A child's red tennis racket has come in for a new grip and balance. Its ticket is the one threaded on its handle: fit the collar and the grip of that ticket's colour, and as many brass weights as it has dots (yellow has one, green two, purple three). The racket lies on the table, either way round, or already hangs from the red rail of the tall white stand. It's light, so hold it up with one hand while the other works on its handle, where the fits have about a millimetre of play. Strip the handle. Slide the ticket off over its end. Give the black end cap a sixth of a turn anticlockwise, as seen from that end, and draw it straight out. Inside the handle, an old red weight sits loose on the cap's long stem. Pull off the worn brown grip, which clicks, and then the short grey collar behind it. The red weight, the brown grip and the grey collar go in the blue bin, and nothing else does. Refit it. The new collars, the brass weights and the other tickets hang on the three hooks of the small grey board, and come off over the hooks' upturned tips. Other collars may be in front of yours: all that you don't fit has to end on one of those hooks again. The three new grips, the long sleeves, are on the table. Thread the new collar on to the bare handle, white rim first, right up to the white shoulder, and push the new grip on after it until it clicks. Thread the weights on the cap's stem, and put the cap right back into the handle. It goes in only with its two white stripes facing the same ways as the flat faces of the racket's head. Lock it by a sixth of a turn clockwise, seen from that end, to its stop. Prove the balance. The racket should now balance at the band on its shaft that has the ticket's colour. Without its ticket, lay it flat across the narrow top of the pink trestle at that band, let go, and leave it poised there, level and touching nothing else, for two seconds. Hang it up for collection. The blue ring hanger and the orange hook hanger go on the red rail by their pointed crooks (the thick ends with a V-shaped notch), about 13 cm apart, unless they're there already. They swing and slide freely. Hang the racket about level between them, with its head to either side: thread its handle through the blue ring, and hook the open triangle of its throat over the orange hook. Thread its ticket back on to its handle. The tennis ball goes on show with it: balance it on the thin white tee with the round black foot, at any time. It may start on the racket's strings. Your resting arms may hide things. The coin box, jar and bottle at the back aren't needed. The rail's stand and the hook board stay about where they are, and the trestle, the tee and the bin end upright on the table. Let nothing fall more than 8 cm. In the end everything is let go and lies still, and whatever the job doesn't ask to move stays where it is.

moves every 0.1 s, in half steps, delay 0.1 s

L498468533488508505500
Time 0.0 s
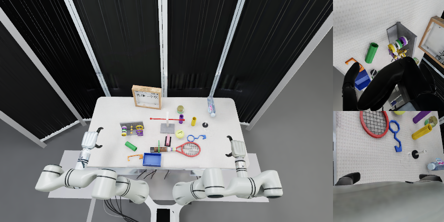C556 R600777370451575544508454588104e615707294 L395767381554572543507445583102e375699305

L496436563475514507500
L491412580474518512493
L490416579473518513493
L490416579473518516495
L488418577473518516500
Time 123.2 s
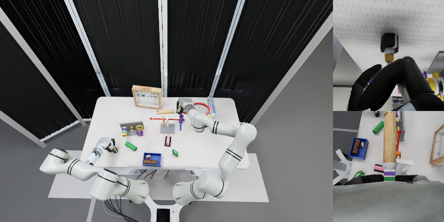C556 R518735411442581491489503599019e586671338 L408799377559580495504503600024e378694320

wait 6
L492472503
L483444504
L490450505505512512500
L505470504510524522500
L517484502510528522500
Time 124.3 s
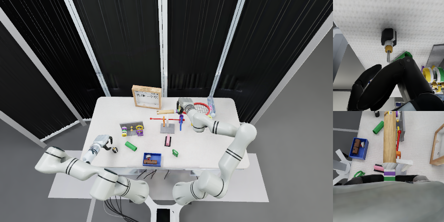C556 R518735411442581491489503599019e586671338 L405791377554584494509502600024e379687319

L517490502510526525500
L517492502510526525500
L520492501510526522500
L520494501510528522500
L520492501510528522500
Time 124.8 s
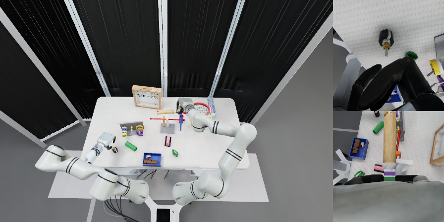C556 R518735411442581491489503599019e586671338 L408788378531595492533497594024e380685320

L518494500509528524500
L518494500510528522500
L517492502511528523500
L519494503510526525500
L521494503509526524500
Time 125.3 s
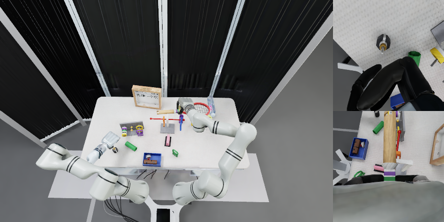C556 R518735411442581491489503599019e586671338 L412787378506600497556499583025e380685322

L520496501510528522500
L520498501509528524500
L519498503509528524500
L520498504507528522500
L519500503509526524500
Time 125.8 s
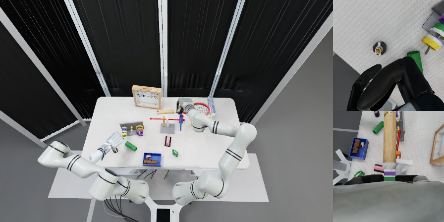C556 R518735411442581491489503599019e586671338 L416785379484599507575507566025e382684325

L520500504510526525500
L521504503509528524500
L523504504507528522500
L522504506509528524500
L520504507509528524500
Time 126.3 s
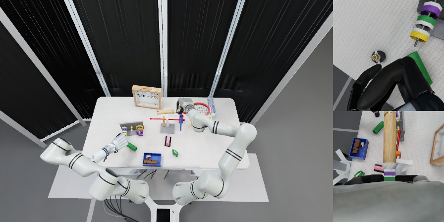C556 R518735411442581491489503599019e586671338 L420785381466591522586521547025e384684328

L522506506509528524500
L522506508510528525500
L522508508509526524500
L522508508509526524500
L522510508509526524500
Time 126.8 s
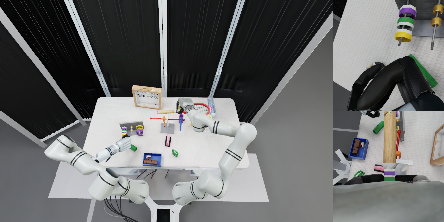C556 R518735411442581491489503599019e586671338 L424786383454579541588537528025e386685332

L522510508507526525500
L521510510507528525500
L521510510509528524500
L521512510509528524500
L523512510507526525500
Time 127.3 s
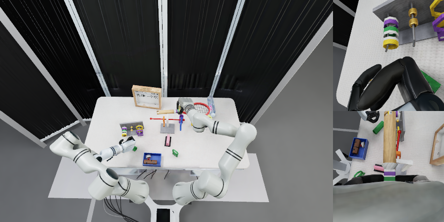C556 R518735411442581491489503599019e586671338 L429788386450563560582556511025e390686337

L523510510507526525500
L523512510507526522500
L522512508509528524500
L519510509509524524500
L518510507505520518500
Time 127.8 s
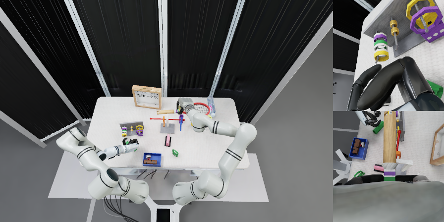C556 R518735411442581491489503599019e586671338 L434791389454545577568573498025e395687343

L514508505504516514500
L514506505505516515500
L514508505505516515500
L514508505504516514500
L510506504502512510500
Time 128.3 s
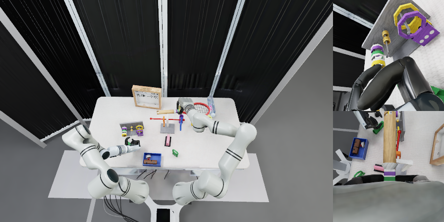C556 R518735411442581491489503599019e586671338 L437792391461534585556582493025e400687347

L506504502500506506500
L501502498
hold
hold
hold
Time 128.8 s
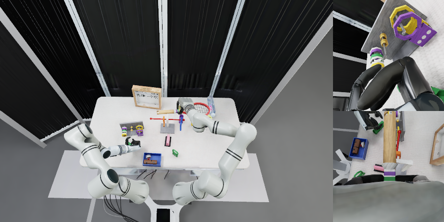C556 R518735411442581491489503599019e586671338 L438793392463532587553584491025e402687348

hold
L500500518
L497500540
L496496550
L497498543
L497498537
L499498531
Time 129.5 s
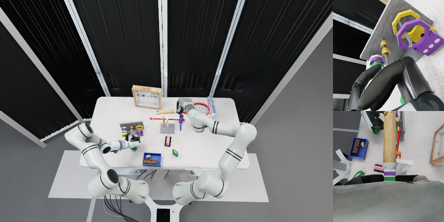C556 R518735411442581491489503599019e586671338 L437793400463533587553584491025e403686348

L500498524
L502500513
L502500513
L501500514
L501498517
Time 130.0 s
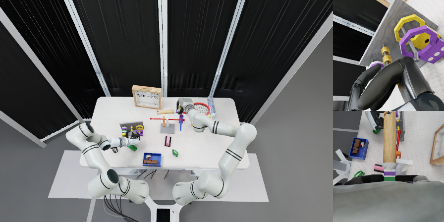C556 R518735411442581491489503599019e586671338 L436793405463533587553584491025e403687349

L501500514
L500500516
L501500511
L502500504502500501473
L500502500500500500473
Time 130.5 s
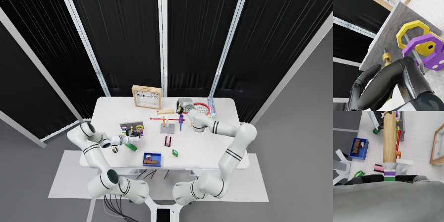C556 R518735411442581491489503599019e586671338 L436793408463532587553585491020e404687350

L501502498498500499489
L502500501500500500489
L499500502500500500489
hold
hold
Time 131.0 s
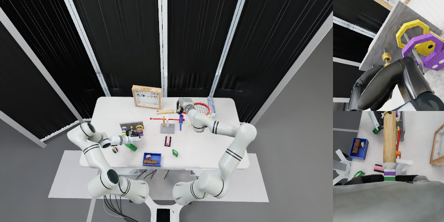C556 R518735411442581491489503599019e586671338 L436793408463532587553585491016e404687350

hold
hold
L502498486
L504498471
L503500466494498498490
L502500467491496498490
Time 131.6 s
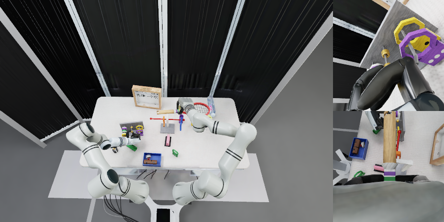C556 R518735411442581491489503599019e586671338 L437793405464533587553585490016e404686349

L502498470483500498490
L502498473474500496490
L501496487487506502490
L502494489483506501490
L500494484472502499490
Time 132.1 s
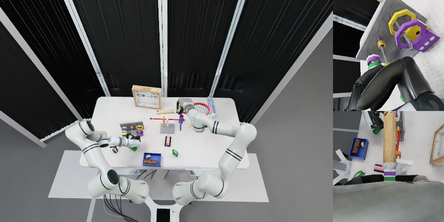C556 R518735411442581491489503599019e586671338 L438793398463548579556580478016e406681349

L504490493485510502490
L502494491493506502490
L502496486493502499490
L503494487494502498490
L502494486494502500490
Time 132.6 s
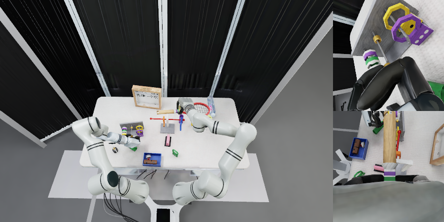C556 R518735411442581491489503599019e586671338 L438791395465558573556576467016e415676352

L501496490
L501496496
hold
hold
hold
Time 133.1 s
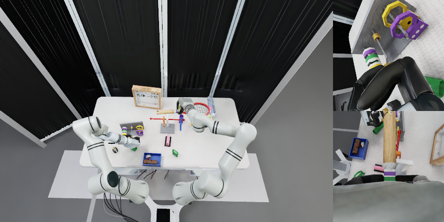C556 R518735411442581491489503599019e586671338 L438791394465560572556575465016e416674352

hold
hold
hold
hold
hold
